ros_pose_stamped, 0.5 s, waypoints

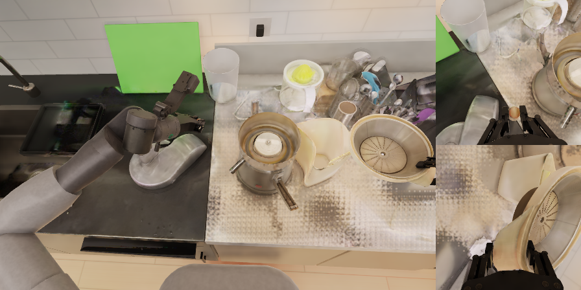R 390 -455 289, 40 43 -81, 55 60 59, 47. L 540 127 300, 62 -33 -71, -47 -88 0, 16. Camera 99 3 911, 50 9 -86, 5 -100 -7
right_pose: {position: {x: 0.3900, y: -0.4553, z: 0.2893}, orientation: {x: 0.347, y: 0.886, z: 0.286, w: 0.113}}
right_gripper: {position: 0.0472}
left_pose: {position: {x: 0.5396, y: 0.1266, z: 0.2999}, orientation: {x: 0.896, y: -0.223, z: 0.372, w: 0.093}}
left_gripper: {position: 0.0164}

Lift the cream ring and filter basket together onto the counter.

right_pose: {position: {x: 0.3407, y: -0.5613, z: 0.2658}, orientation: {x: 0.459, y: 0.833, z: 0.271, w: 0.151}}
right_gripper: {position: 0.0021}
left_pose: {position: {x: 0.5398, y: 0.1267, z: 0.3001}, orientation: {x: 0.896, y: -0.223, z: 0.372, w: 0.093}}
left_gripper: {position: 0.0000}
